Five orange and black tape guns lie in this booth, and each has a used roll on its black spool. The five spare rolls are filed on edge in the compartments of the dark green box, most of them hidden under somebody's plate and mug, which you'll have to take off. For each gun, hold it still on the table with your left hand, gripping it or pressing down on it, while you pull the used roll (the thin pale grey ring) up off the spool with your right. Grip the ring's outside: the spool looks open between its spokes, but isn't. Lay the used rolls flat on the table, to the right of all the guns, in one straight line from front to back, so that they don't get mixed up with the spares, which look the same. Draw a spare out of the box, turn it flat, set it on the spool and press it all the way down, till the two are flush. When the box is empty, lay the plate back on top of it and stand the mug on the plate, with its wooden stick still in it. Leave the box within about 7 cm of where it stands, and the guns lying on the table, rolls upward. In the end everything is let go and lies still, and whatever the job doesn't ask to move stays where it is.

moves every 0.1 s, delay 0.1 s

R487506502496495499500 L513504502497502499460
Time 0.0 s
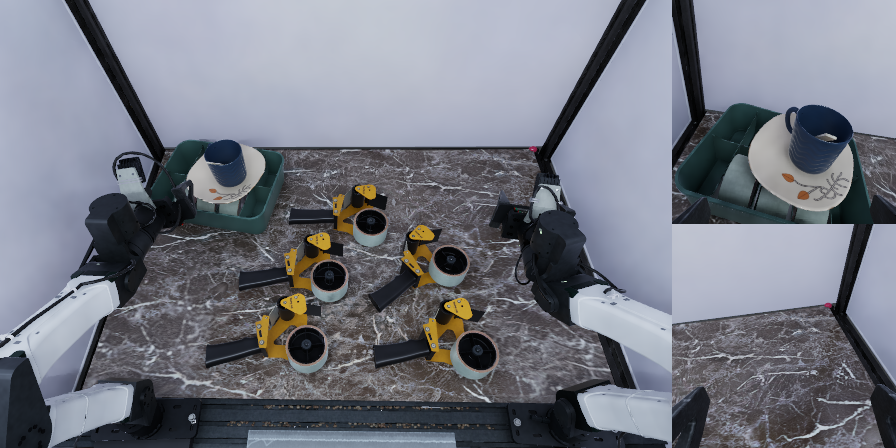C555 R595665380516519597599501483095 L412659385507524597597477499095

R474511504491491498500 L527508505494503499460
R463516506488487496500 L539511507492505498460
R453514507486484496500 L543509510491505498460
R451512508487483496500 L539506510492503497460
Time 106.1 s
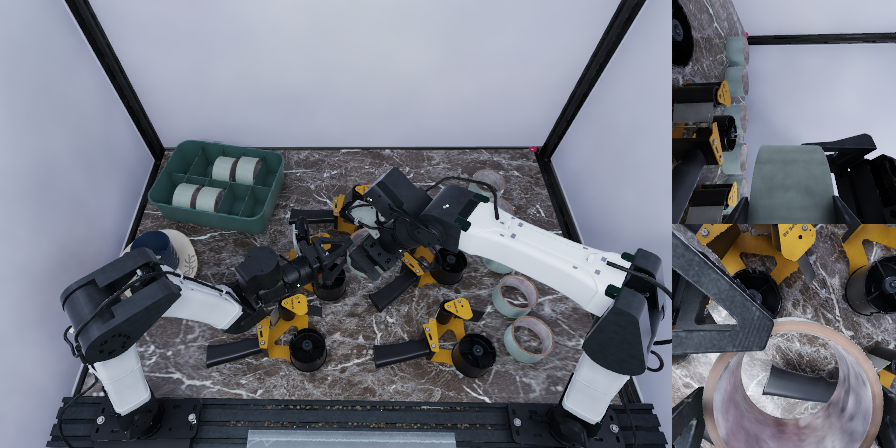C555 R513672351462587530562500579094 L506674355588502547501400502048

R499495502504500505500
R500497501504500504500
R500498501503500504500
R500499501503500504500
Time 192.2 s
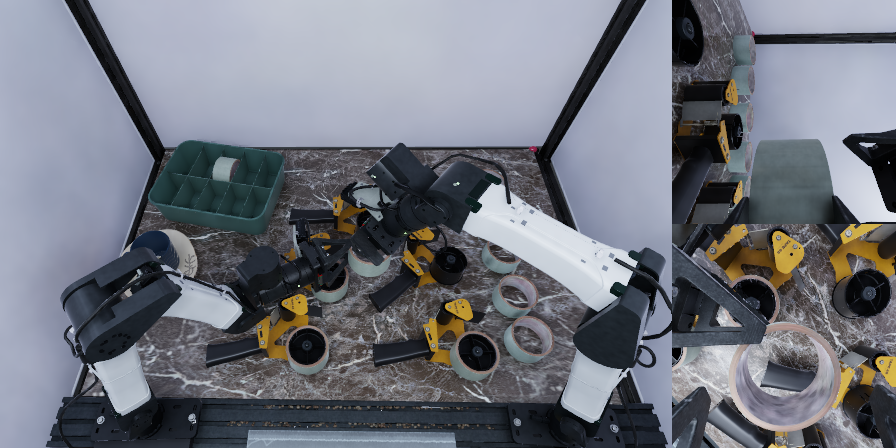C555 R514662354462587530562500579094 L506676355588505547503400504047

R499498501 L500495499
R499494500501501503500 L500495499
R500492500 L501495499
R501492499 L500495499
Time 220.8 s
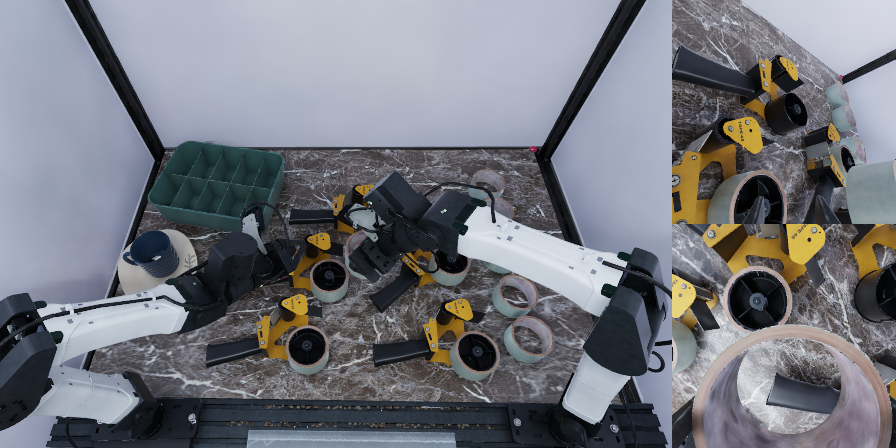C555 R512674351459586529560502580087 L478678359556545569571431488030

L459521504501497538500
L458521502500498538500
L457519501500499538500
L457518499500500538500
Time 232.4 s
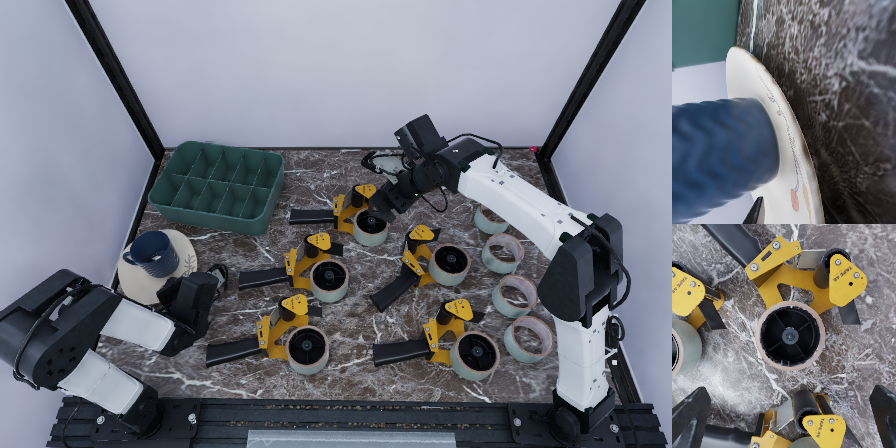C555 R524675386458585533564502577094 L402712354445546570529589464030

R510476493 L497501498
R510479493 L498501498
R510483494497500500500 L499501499
R510487494497500500500
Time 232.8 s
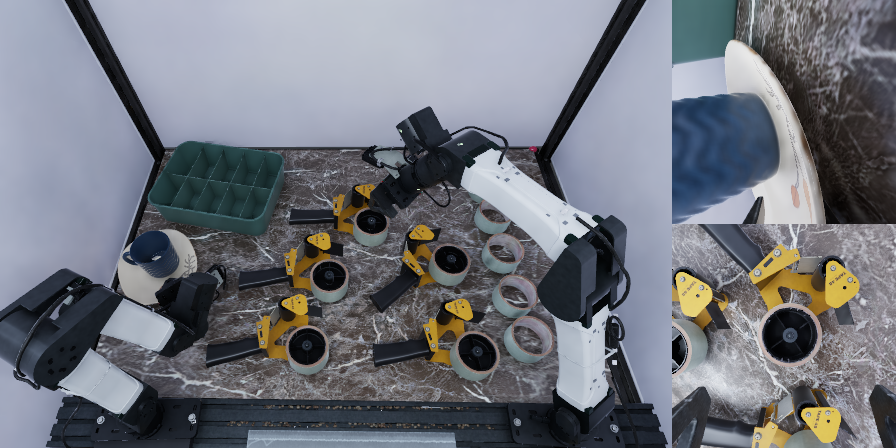C555 R524671386457584533564502577094 L401712354444545569528589464030

R509491493497500500500 L500501499500500500470
R508492493497500500500 L501501500500501499470
R508492494497500500500 L501499501501501499483
R509492494497500500500 L502497503501501499491
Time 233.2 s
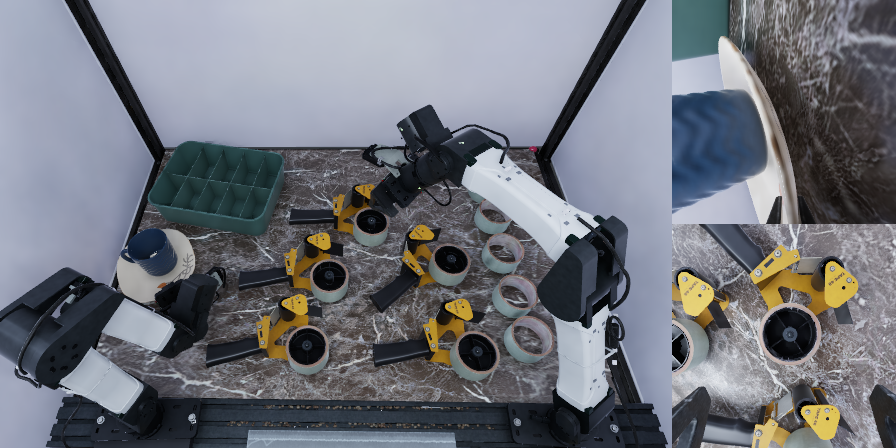C555 R524670385458584533563502577094 L400713353443546568527589463009

R507491495 L502497503501500499491
R505491496 L502497503501500499491
R502491496 L502498502
R500494496 L502498503
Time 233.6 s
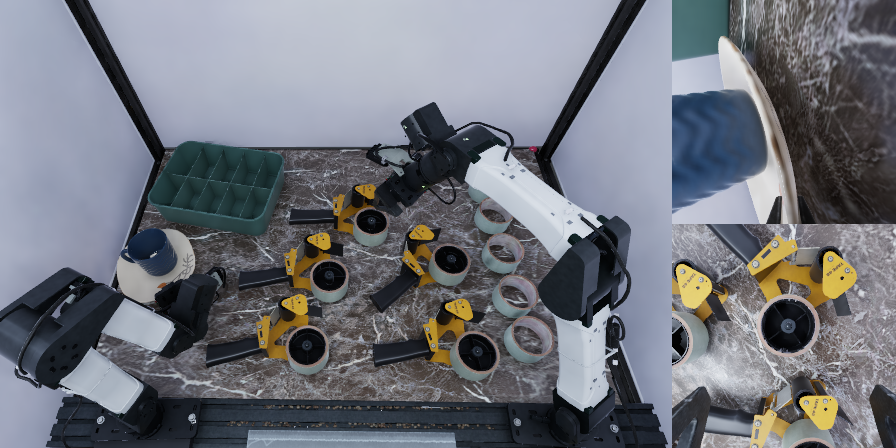C555 R526669385459586531564503577094 L400713353443546568527589463009

R499494498 L502498502
R499493499 L502498502
R499493500 L502498502
R500493501 L502498503
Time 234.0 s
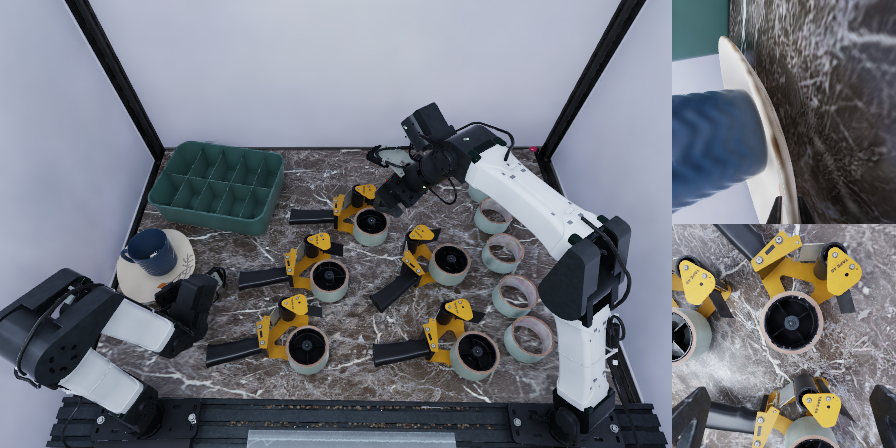C555 R526670384458586530564504577094 L400713353443546568527589462009

R500494501 L501498503
R500496501 L501498502
L501498502
L501498502
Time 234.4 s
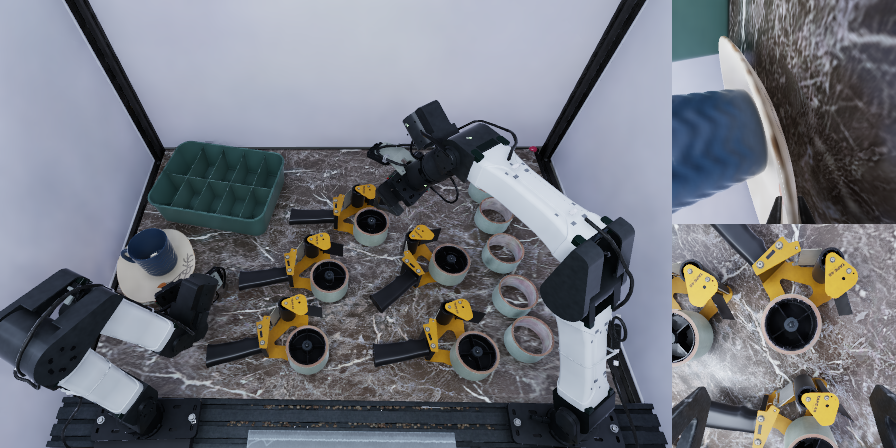C555 R526668384458585531564504577094 L400713353443546568526589462009

L501499502
L501498502
L501499502
L501499502
L501499502
L501499502
L501499502
L501499502
L501491500504500502491
L502483497507499504491
L502475495510498507491
L500469492512497510491
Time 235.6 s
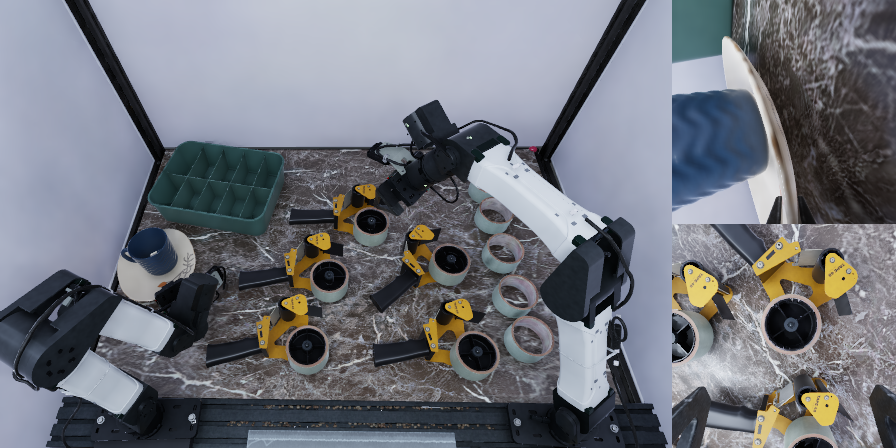C555 R526668384458585531564504577094 L401711354444545569527589464009

L496468488512495512492
L489466485513492514492
L484459485515489516492
L481452486517486516492
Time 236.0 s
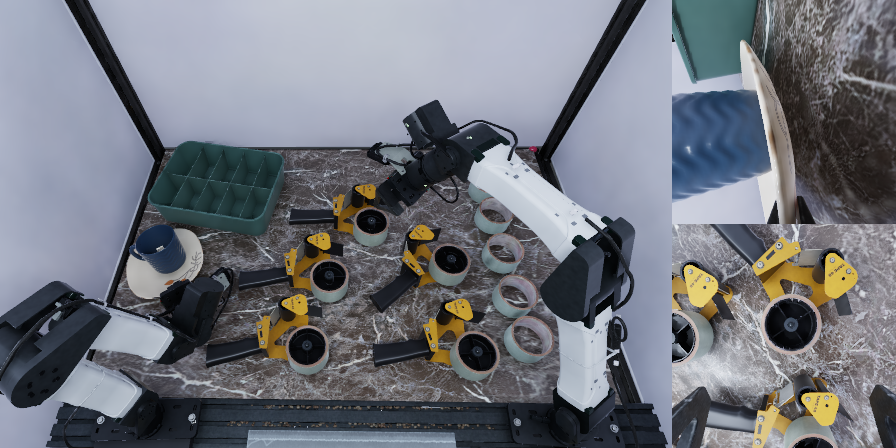C555 R526668384458585531564504577094 L406708353448541575523591466008

L480451487516486515492
L480453487513487513492
L480455487509487512492
L482457488507487512492
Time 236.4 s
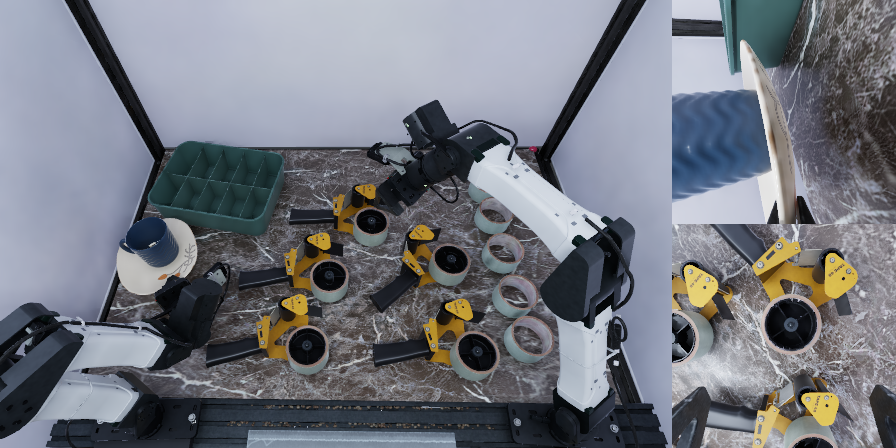C555 R526668384458585531564504577094 L405699352445533577521595475008

L485457490505488512492
L487455493506488510492
L487452494507487509492
L486449494508487509492
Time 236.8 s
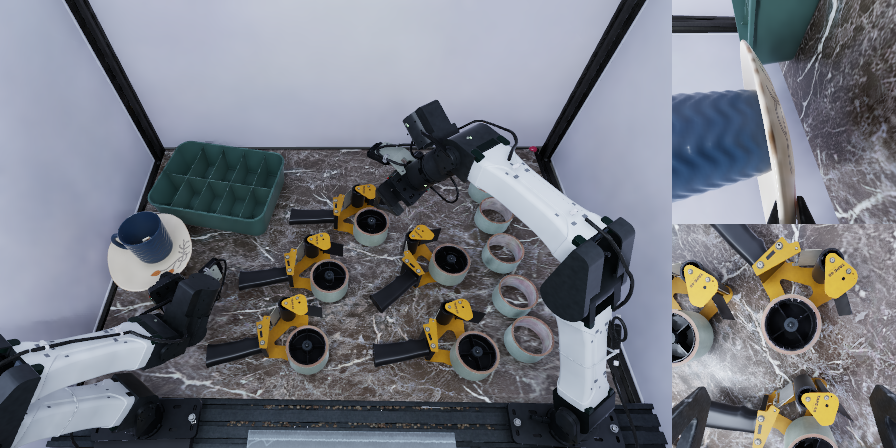C555 R526668384458585531564504577094 L405692351444533576519595474008

L488451499508487510492
L489453504508488510492
L491460513509490510492
L492466520509492510492
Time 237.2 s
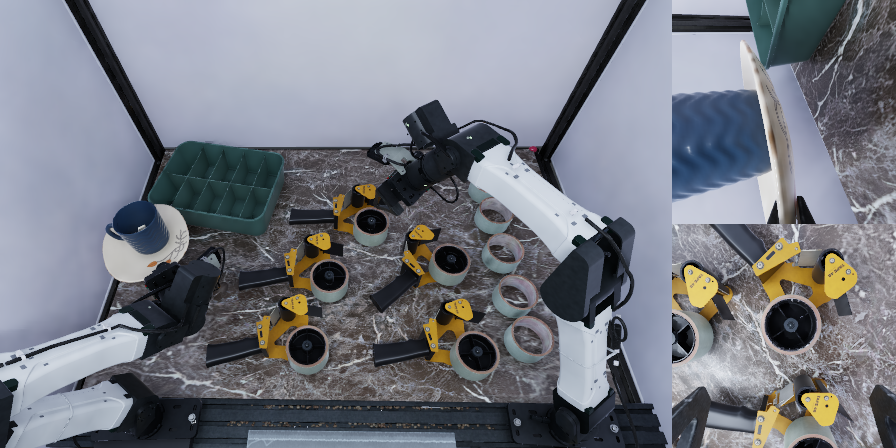C555 R526668384457585531564504577094 L406684353443533575520594474008

L494471528508494510492
L497470534509496507492
L503468539511501504492
L507467541513506501492
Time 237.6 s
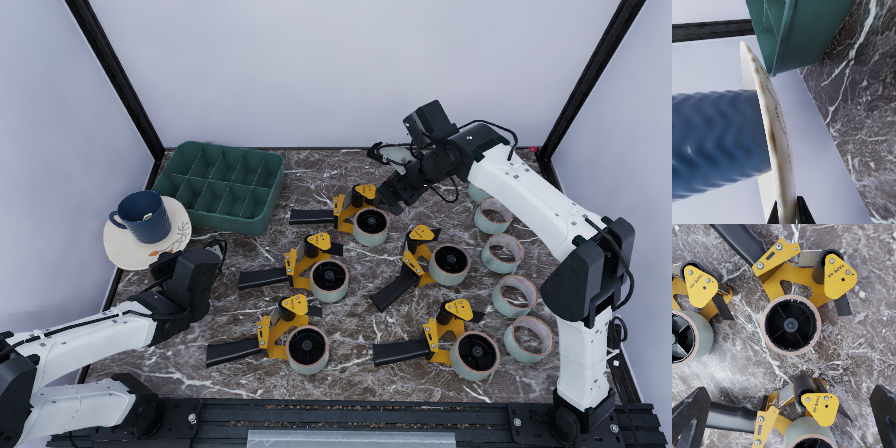C555 R526667384457585531563504577094 L406684359441531574512595470008

L508468540513511499492
L508468539513514499492
L509469538514517498492
L511470538514518498492
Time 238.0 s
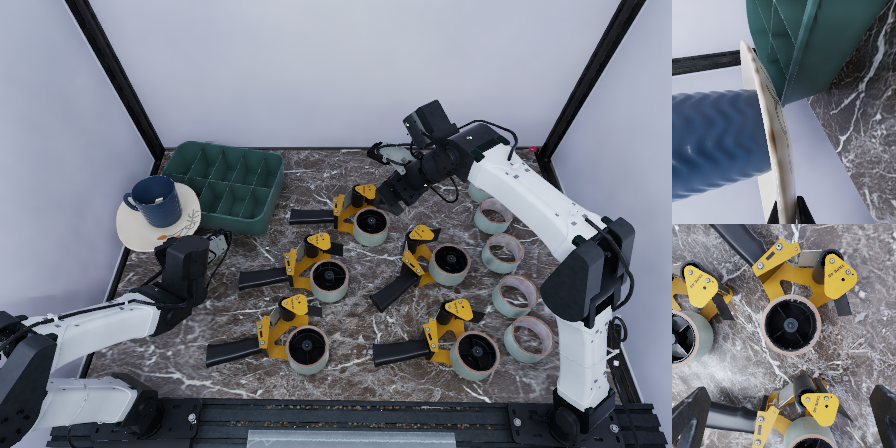C555 R526667384457585531563504577094 L408684368450532581509594468008

L513471538514520497492
L514470537514521497492
L515467538516522496492
L516461539518522495492
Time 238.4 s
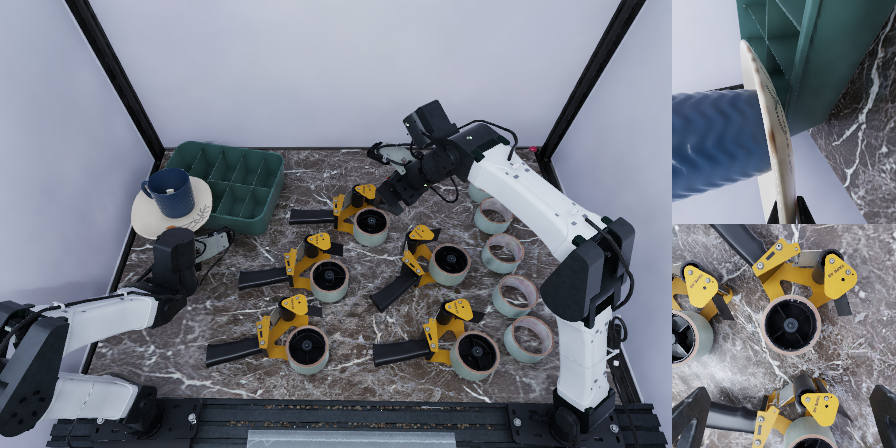C555 R526667384457585531563504577094 L409687375466537586504592462008

L518455542520523495492
L519449545522523495492
L521448547522525495492
L523447547522526495492
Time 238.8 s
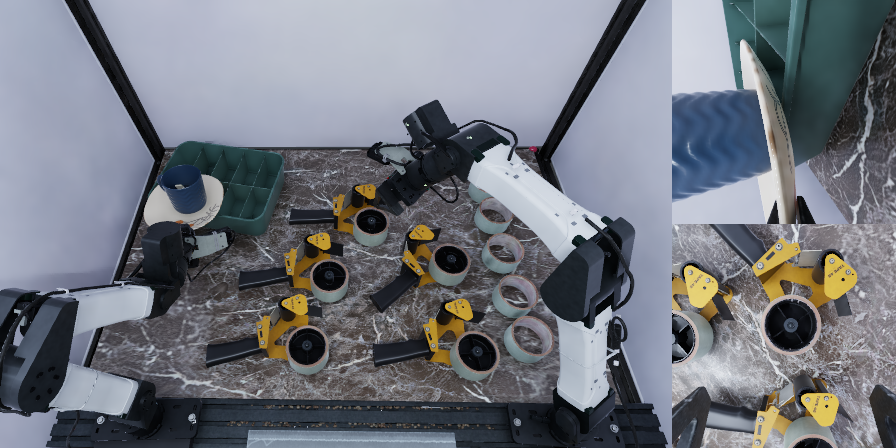C555 R526667384457585531563504577094 L411691382482541589501591458008

L523447547522527495492
L524446546522528495492
L525446546523529495492
L526447545522530496492
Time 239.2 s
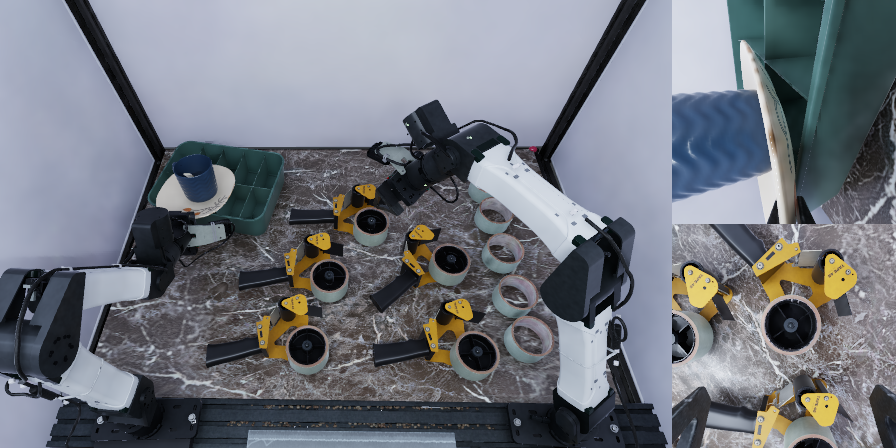C555 R526667384457585531564504577094 L412691391500542591500591458008

L527454541522530497492
L527461537522529498492
L524470527521523499492
L521479519520518500492
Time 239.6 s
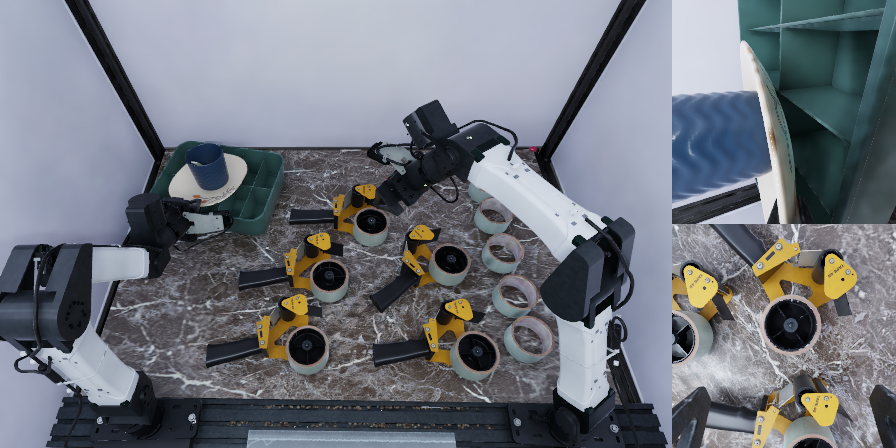C555 R526667384457585531564504577094 L415692400518539590497592460008

L518482511515514501492
L516485508510512502492
L514488505505510502492
L514492505501510502492
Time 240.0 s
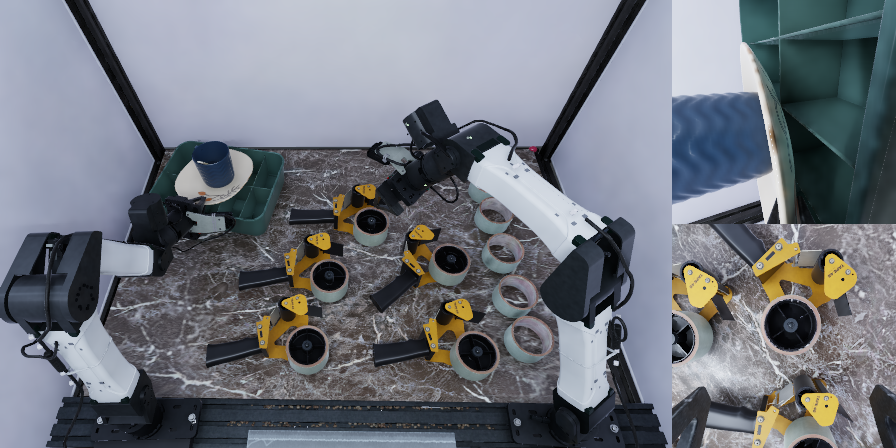C555 R526667384457585531564504577094 L417693403523536591493593465008

L514498504497509502492
L513503503494509503492
L512509500492508503492
L511515498490507503492
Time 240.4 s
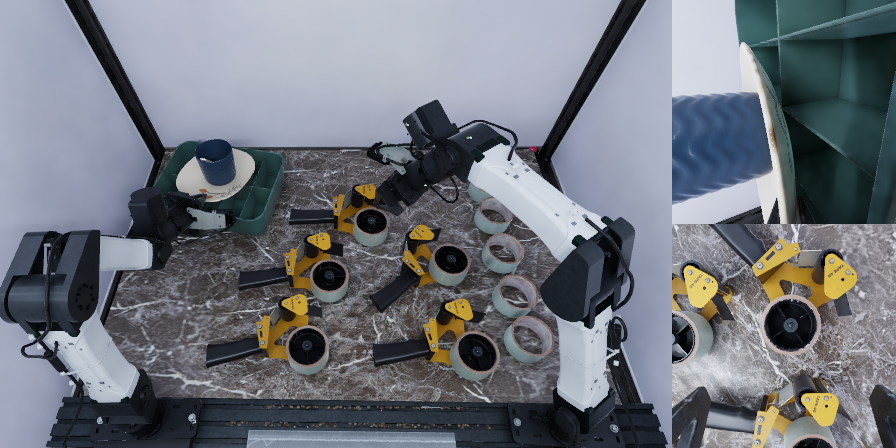C555 R526667384457585531564504577094 L417693405524539589490592463008

L510516495491506502492
L507516493492505502492
L504517492493504501492
L501517491493503501492
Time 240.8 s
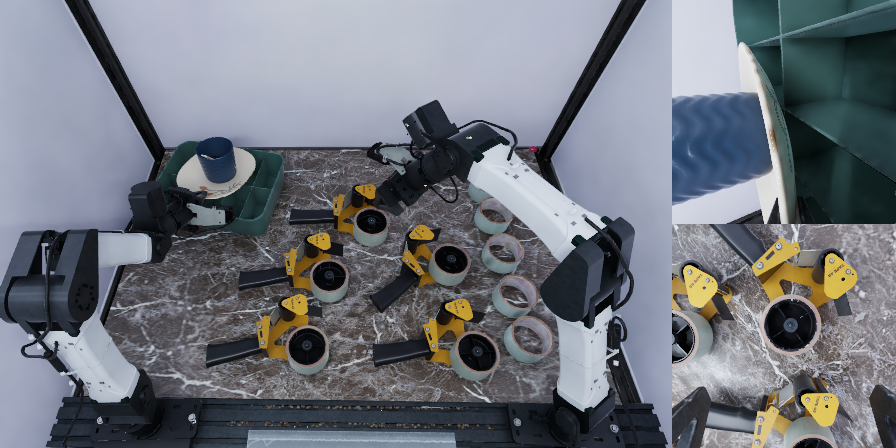C555 R526668384458585531564504577094 L417692406524541588489591461008

L499517491493502501492
L501517491493502501492
L498517491493502501492
L495517491493501501492
L495517491493501501492
L495517491493501501492
L496517491493501501492
L496517491493501501492
L497517491493500501492
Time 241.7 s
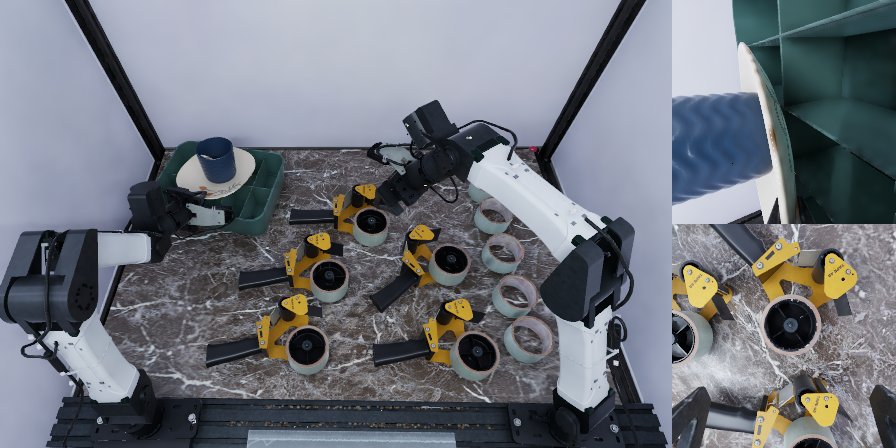C555 R526668384458585531564504577094 L417692406525541588488591461008

L498516492493500501492
L499516492493500500492
L499516492493500500492
L500515492494500500492
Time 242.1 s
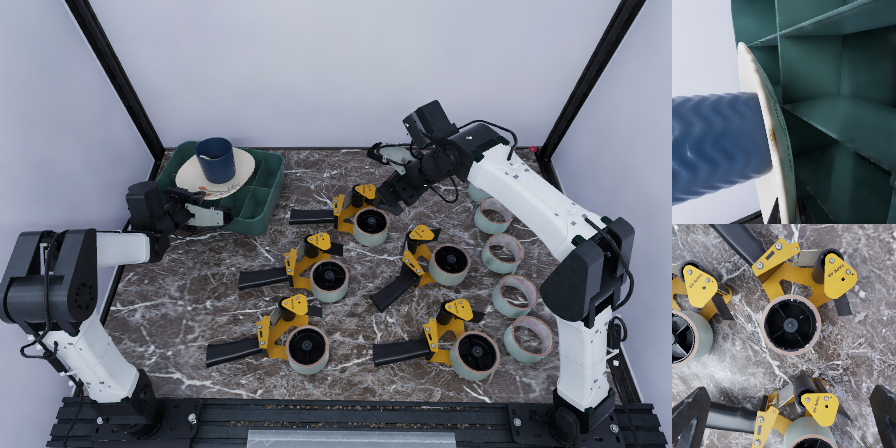C555 R526668384458585531564504577094 L416692406526541588488591461008

L500514493494500500492
L500514493494499500492
L500514493488499502514
L500514493481499504512
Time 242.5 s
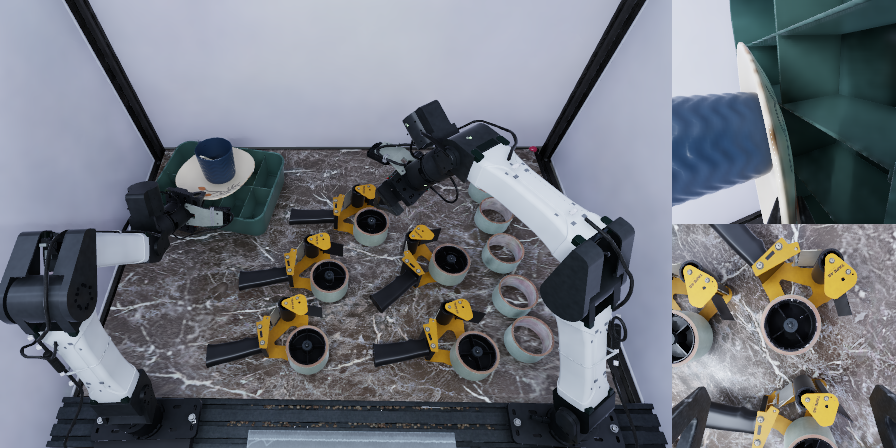C555 R526668384458585531564504577094 L416693406525542587487591460009

L500511494484500503511
L502505496490501503500
L501501488496501502500
L500497483497501502500
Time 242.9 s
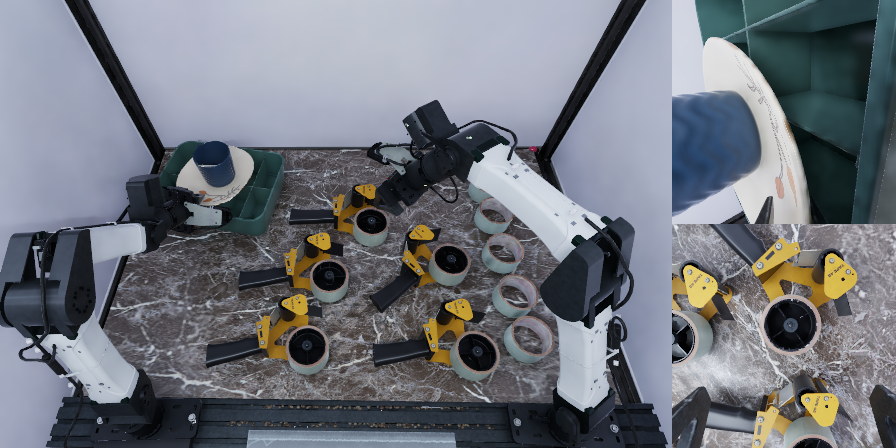C555 R526668384458585531564504577094 L415695404523555580486583446019

L499494477
L498493475498502501500
L497489474499502500540
L498485473499502500540
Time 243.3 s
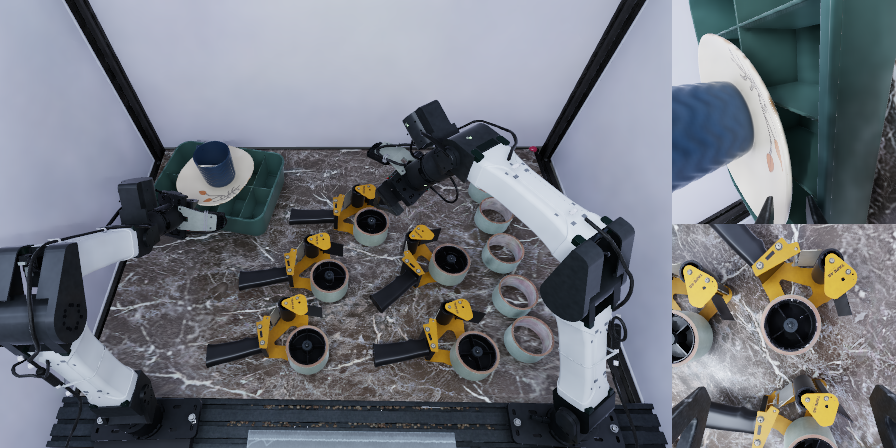C555 R526668384458585531564504577094 L412692398520558579484581444026

L498483469498502499526
L500472473502503499500
L500454481508504498500
L501448484511504498500
